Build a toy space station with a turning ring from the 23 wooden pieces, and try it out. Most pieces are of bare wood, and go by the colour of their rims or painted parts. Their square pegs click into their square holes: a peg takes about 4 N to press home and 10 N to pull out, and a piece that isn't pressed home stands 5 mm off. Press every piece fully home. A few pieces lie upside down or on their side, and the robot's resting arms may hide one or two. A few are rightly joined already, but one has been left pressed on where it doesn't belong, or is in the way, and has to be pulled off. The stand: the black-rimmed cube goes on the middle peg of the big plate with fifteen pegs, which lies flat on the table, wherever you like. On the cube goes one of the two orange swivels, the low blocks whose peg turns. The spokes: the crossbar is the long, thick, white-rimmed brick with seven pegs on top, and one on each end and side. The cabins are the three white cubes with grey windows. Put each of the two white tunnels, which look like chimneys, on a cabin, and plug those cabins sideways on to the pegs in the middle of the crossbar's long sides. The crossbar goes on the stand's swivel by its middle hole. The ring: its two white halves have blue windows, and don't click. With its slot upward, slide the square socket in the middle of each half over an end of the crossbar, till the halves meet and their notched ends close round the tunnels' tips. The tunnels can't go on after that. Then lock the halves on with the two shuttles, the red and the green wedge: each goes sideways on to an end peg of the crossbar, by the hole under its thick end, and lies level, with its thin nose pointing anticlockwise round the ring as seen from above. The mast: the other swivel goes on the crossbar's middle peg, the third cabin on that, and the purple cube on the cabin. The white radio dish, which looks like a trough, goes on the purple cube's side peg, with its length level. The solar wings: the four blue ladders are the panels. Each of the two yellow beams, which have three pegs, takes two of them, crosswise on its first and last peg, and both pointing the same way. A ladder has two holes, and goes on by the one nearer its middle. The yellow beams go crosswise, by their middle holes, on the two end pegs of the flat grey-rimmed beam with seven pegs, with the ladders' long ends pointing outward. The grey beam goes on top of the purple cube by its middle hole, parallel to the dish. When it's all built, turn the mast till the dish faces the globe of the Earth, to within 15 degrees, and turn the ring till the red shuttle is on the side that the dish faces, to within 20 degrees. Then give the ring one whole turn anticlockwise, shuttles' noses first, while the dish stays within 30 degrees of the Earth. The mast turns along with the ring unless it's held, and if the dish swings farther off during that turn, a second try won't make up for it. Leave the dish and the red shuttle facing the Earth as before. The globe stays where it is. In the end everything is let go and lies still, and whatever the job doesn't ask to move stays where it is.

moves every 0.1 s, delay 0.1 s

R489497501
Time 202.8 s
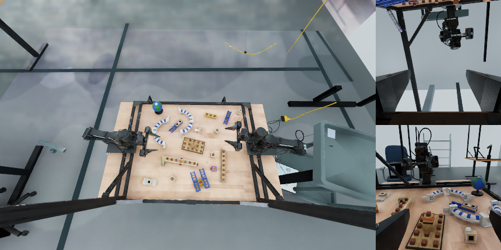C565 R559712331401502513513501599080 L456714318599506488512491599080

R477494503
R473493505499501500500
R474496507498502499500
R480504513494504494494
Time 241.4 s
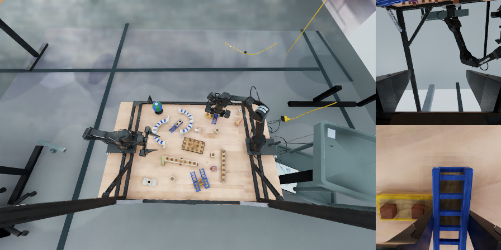C565 R558754385499600501594502467031 L456714318599506488512491599080

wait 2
R499500500 L511497499
R499498500 L523493497
R499498500500500500507 L528491497498500499500
L527492497497500500500
R500500500500500500525 L523495500492498504500
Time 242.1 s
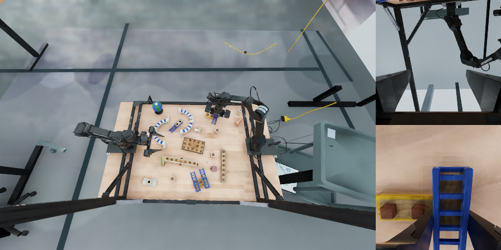C565 R558754385499600500594501467031 L465712317599506489512493599080

R500500500500500500524 L520496501488497507500
R500489500500500500516 L518500503485497510494
R500479500 L517498504483496509494
R500473501 L517500505483496510495
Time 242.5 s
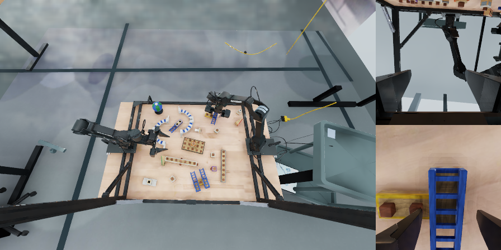C565 R558752386499600501594501467054 L473712317598516491507510599077

R500474500 L517500504483495510500
R496481485501498502500 L514500504485495508500
R494488471502497503500 L512500503487496507500
R493494464502496503500 L511500504488496506500
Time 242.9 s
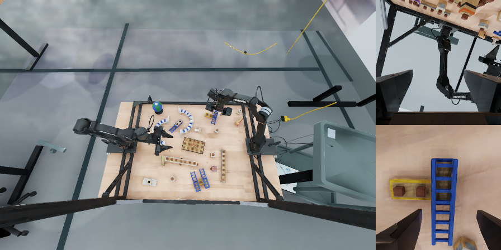C565 R557743382498600501595502469054 L479712319596527493498533594073

R495495464502496503500 L511501504489496506500
R497495463502496503500 L510501504489496506500
R498496464502496503500 L511501504489495506500
R500497465501496504500 L511502503489495506495
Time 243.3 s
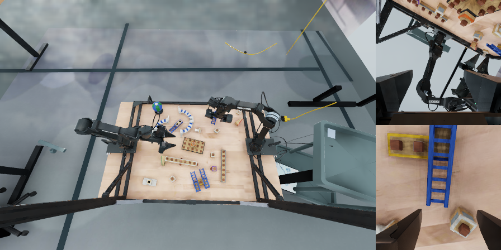C565 R555740367493600504596507474054 L483713321594534494489546588073

R503499464501496504500 L511501504489495506495
R505499463501495503500 L510502504489495506500
R506500464501495504500 L510503505489494506500
R508501465501495504500 L510503505489494506500
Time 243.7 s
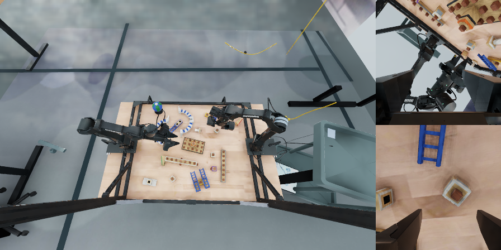C565 R555740353488599505597513481054 L487714322591541496478558579069

R509502465500496505500 L510502504489494505500
R512504466500496505500 L510502505489494505500
R515506467500495504500 L510503505489494505500
R515506467500494504500 L510504505489494506500
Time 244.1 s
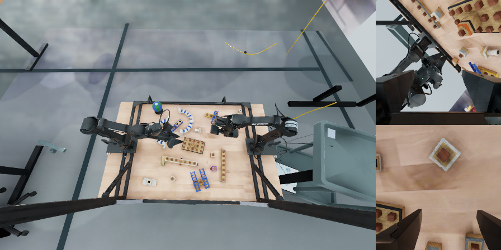C565 R560741339482598504597519487054 L491715324588547497467567567069

R517508469499494505500 L509504504489494506495
R519510471498495505500 L509504505489494506495
R520512472498495505500 L509504506490493505500
R511507483499497503500 L511504507488491506500
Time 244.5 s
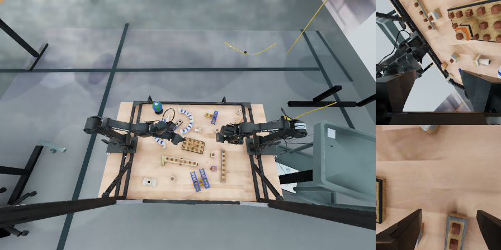C565 R567744326475597502597525495054 L494716326584553498456572553064

R503502494 L513506507485490507500
L513507509485489508500
L513507509485489508500
L512508509485488507495
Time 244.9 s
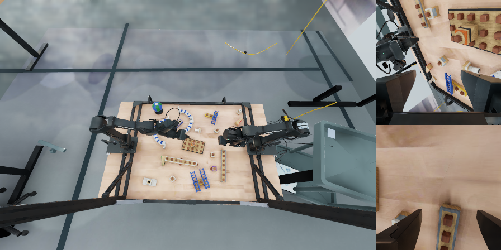C565 R568745323474596500596526496054 L499719329579561499442575531064

L512509509485488507495
L511509509486487508495
L511508509486488508500
L510509510486487507500
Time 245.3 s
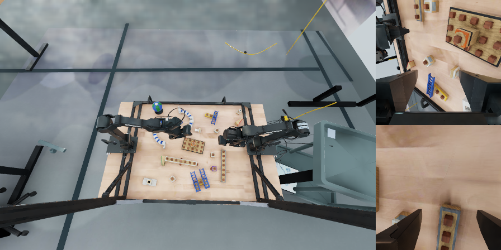C565 R568745323473596501596527496054 L504722333572569499431572505058

L510510510487486507500
L510510510487486507500
L510510510486487507500
L509511511487486507500
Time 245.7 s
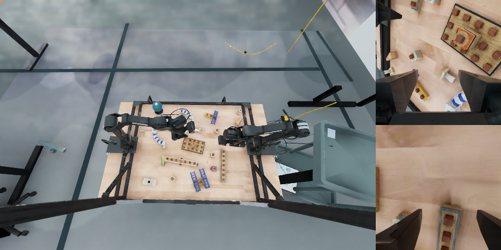C565 R568745323473596501596527496054 L508726337565576499426564479058

L508510510487486507500
L508511509488486507500
L508511511488485507500
L507512511488485507500
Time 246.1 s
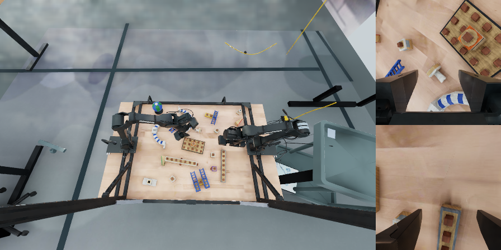C565 R568745323473596501596527496054 L511731341558582498427551454058

L506512510488485507500
L505513510488485507500
L505512510489484507500
L505513511489484507500
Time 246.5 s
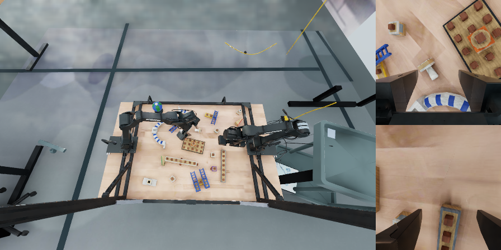C565 R568745323473596501596527496054 L513736345550587497435535432058

L505513511490484507500
L504513510490484507500
L503513510490484507500
L502508506494490505500
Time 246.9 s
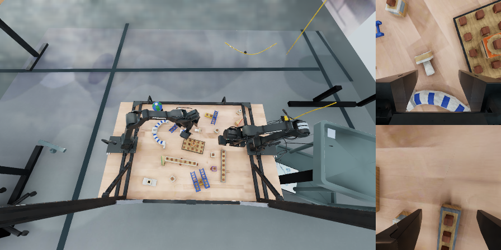C565 R568745323473596501596527496054 L515741349542591495451518415058

L502507505495492504500
L502507506495491504500
L501509506494490504500
L500505504496494503500
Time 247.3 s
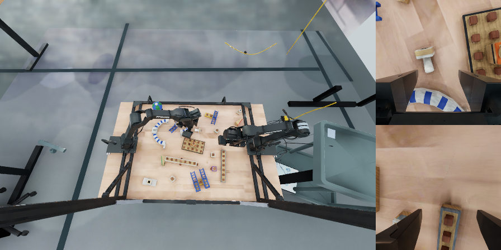C565 R568745323473596501596527496054 L515744352537593494462509408058

L501504503497495502500
L501504503497495502500
L501505503497495502500
L500505503497495502500
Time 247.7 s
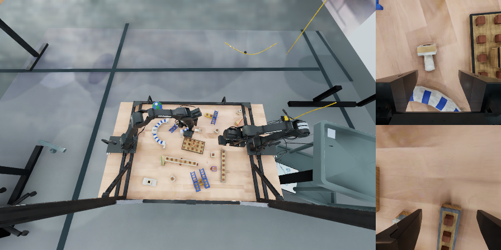C565 R568745323473596501596527496054 L515746353534594492469504405058

L500504503497495502500
L500504503497495503500
L501503503498496502500
L501502501
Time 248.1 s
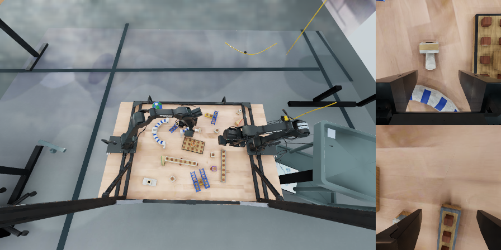C565 R568745323473596501596527496054 L515748354532594491475499403058

hold
hold
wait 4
L510501504499500496500
L521502507498500492500
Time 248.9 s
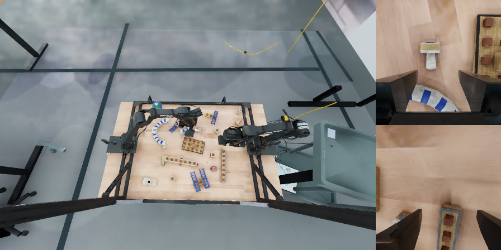C565 R568745323473596501596527496054 L516748354532594491477499403058

L520508506499499492500
L514513503500499495500
L506510501
L503509501
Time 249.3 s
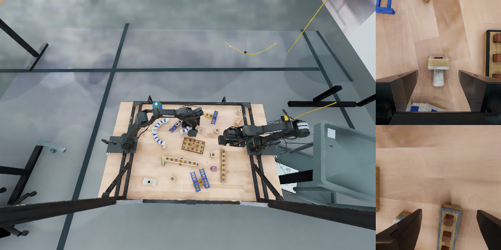C565 R568745323473596501596527496054 L522752356540591490477499403058

L503509500
L503511500
L501509501
L501505500
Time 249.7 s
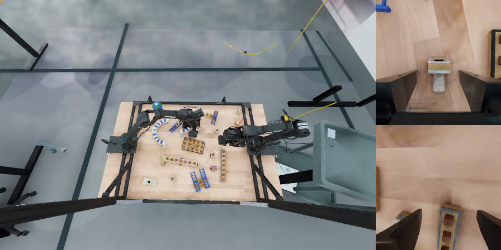C565 R568745323473596501596527496054 L523756356540591490477499403058

L501504500
L501505500
L501505500
L501504499
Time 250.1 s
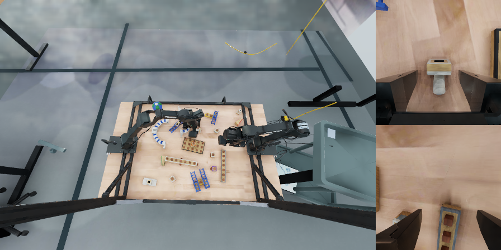C565 R568745323473596501596527496054 L523758356541591490477499403058

L500504500
L501503500
L501502501
L500501500
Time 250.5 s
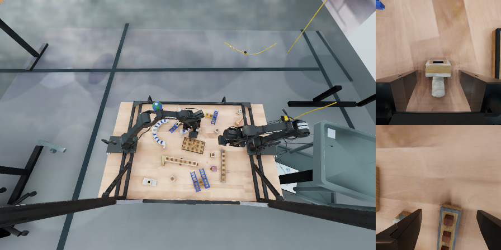C565 R568745323473596501596527496054 L524759356540591490477499403058

L500500500500500500460
L500500501500500500460
L500499501500500500460
L500499501500500500470
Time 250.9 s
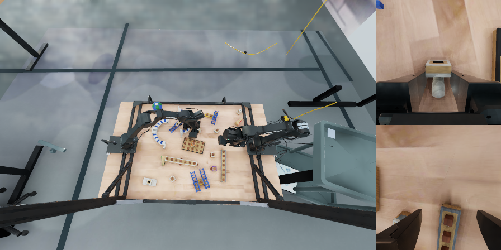C565 R568745323473596501596527496054 L524759356540591490477499403031

L500500501500500500470
L501499500500500500470
hold
hold
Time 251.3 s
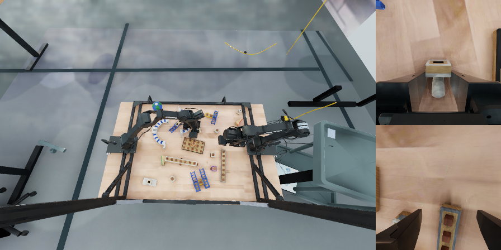C565 R568745323473596501596527496054 L524759356540591490477499403031

hold
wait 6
R498499499504493502500 L500489500
R497498497507487503500 L499477499
R496498497509484503500 L498469498502504498490
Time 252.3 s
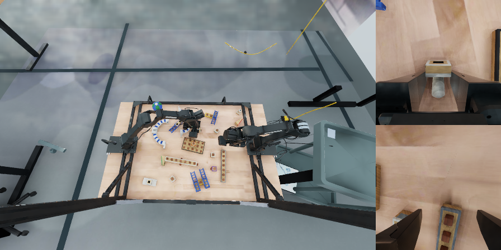C565 R568745323472596502596528502054 L524757356540591490477499403031

R495497497509484503500 L496468495504507497490
R495497497509484504500 L497473493507511495490
R495497496509483504500 L498479491509514494490
R495496496510484504500 L499484490510516494490
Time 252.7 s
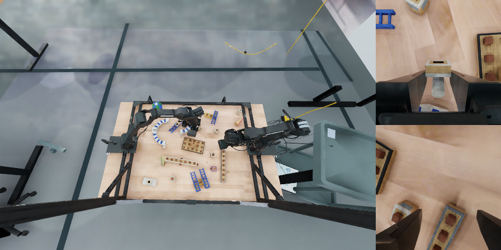C565 R566743322466594506591531527054 L523745354544589491467506406031

R496496495510484504500 L501486490510517494490
R496496495510484504500 L502488491511516494490
R496496495510484503500 L503489491511516493490
R495495495510484503500 L503491491511515493490
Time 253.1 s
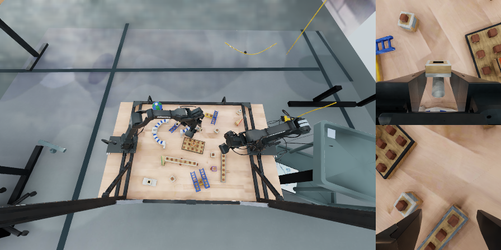C565 R564742320459591510580530551054 L524739350549587492448522418031

R495495495510484504500 L503492491511515494490
R496495494510485504500 L504493490512516494490
R496495494510485504500 L504493491512515494490
R496494494511485504500 L505494491512515493490
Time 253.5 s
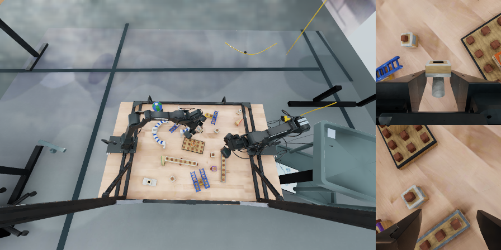C565 R561739317452587513566526571054 L525736346555583493434539435031

R496494494511485504500 L505495491512515493490
R496493493511485504500 L505496491512515494490
R496494493511485504500 L506495491513514494490
R497493493511485504500 L506495490513514494490
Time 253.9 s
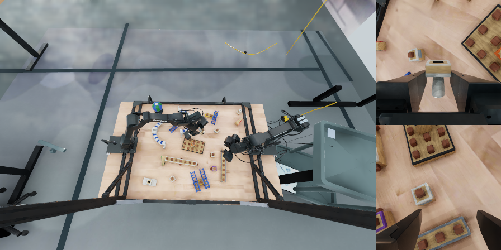C565 R560737315445582514548517586054 L527734343562579494427554458031

R497493493511485504500 L506496490513514494490
R498493492512485504500 L506498491513514494490
R498493492512486505500 L506498491513514493490
R498495495507492503500 L506497490514514493490
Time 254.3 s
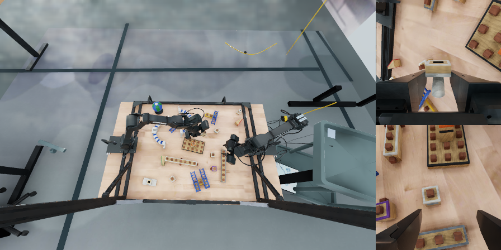C565 R558734311437577514527505596054 L530733339567574495426566483031

R499499499503497500500 L506497490514513493490
L507498490514513493490
L507499491514513494490
L506499490514512494490
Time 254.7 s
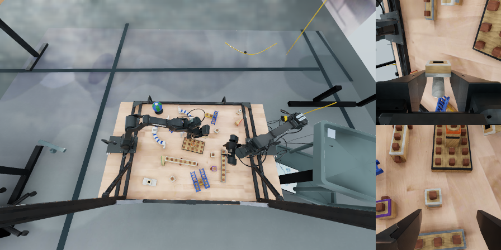C565 R558733311435575514523501597054 L533732335573568494433573510031

L506499489514512493490
L506501489515512493490
L507500490515512493490
L507502489515511493490
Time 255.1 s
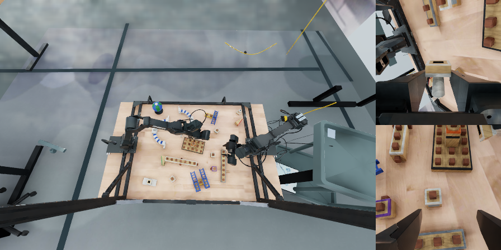C565 R558733311436575514522501597054 L535732331578562494444575535031

L506501488515511493490
L506501489516511493490
L506502489516511493490
L506504490516510493490
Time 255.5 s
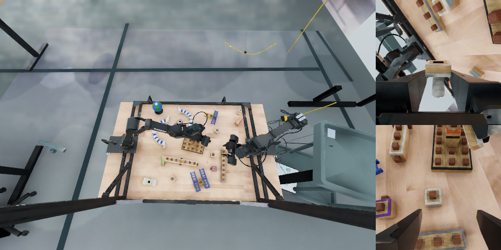C565 R558733311436575514522501597054 L538732326583555493459570559031

L506504488516510493490
L506504488516509493490
L506503488516509493490
L505505488516509493490
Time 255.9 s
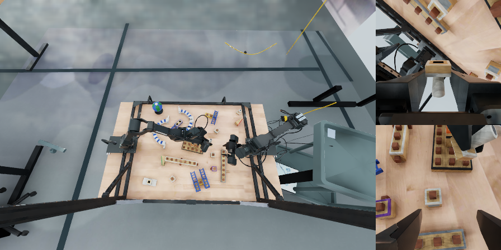C565 R558733311436575514522501597054 L541733322587548492475558577031

L505506488516509492490
L505506487516509492490
L504508487517508492490
L504508487517508492490
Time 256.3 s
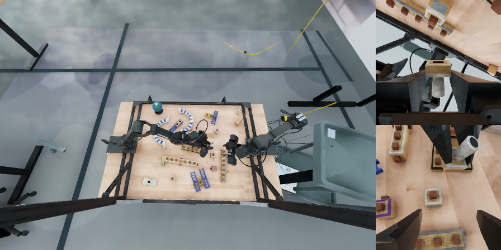C565 R558733311436575514522501597054 L543735317591540490492541591031

L504510487517507492490
L504511487517507492490
L503512488515506493490
L502509491510504495490
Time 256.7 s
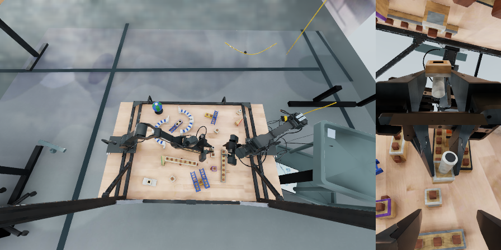C565 R558733311436575514522501597054 L545739312594532489505519598031

L501507494507503496490
L501508496505502497490
L501509496505502498490
L501508497504501498490
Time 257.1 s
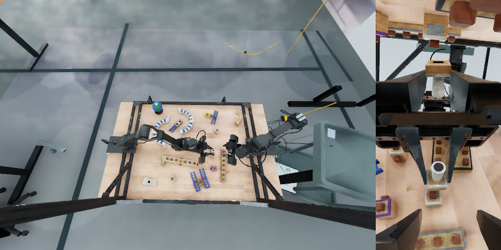C565 R558733311436575514522501597054 L545742309595528487511509599031

L501506497504501498490
L501505498503501499490
L501504498503501499490
L500505497503501499490
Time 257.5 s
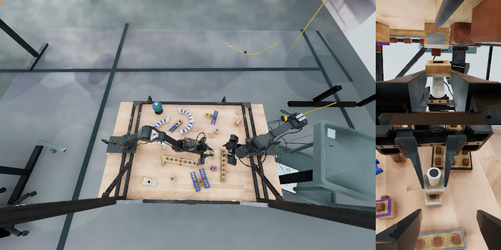C565 R558733311436575514522501597054 L546745308595527487512504599031

L500505498503501499490
L500503498
hold
hold
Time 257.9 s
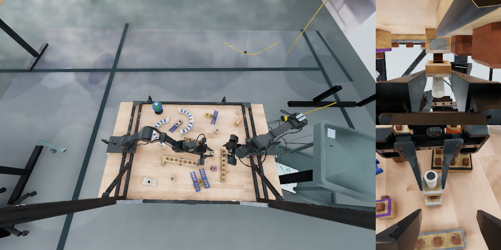C565 R558733311436575514522501597054 L546746307596526486514501599031

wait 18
L502499500500500499490
L503498500500499498490
L504497500
L504496499500499498490
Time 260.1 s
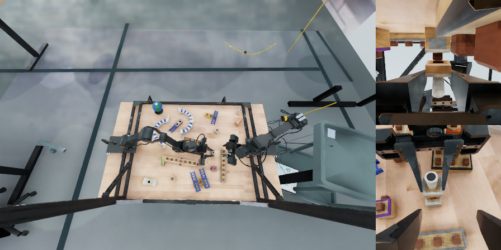C565 R558733311436575514522501597054 L546746307596525487513501599031

L505497499
L504500499499500498490
L503500500
L501504500
